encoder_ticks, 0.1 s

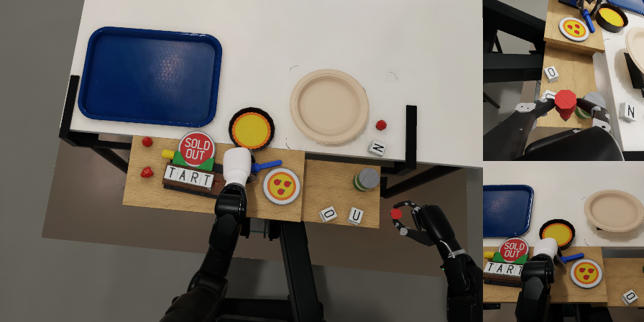R joints 1 -51 -8 -12 -1 0 29, 371 -328 119, 18 71 -68, 96 2 27, 26, tips 0 102 181, 1 142 180, -8 100 123, -30 101 120, -51 110 120. L joints -28 -13 -3 0 97 12 -54, 478 44 15, 10 -49 -87, 97 24 -2, 30, tips 12 108 184, 12 153 185, 14 106 127, 37 110 123, 59 116 121. Camera 226 54 1233, 22 2 -98, 9 -100 0
2059,1471,1956,1917,2032,2047,2381,26,0,102,181,1,142,180,-8,100,123,-30,101,120,-51,110,120,1729,1905,2009,2049,3152,2183,1436,30,12,108,184,12,153,185,14,106,127,37,110,123,59,116,121

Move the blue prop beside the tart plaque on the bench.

2059,1471,1956,1917,2032,2047,2381,9,0,102,181,1,142,180,-8,100,123,-30,101,120,-51,110,120,1727,1905,2009,2046,3154,2183,1431,37,12,108,184,12,153,185,14,106,127,37,110,123,59,116,121
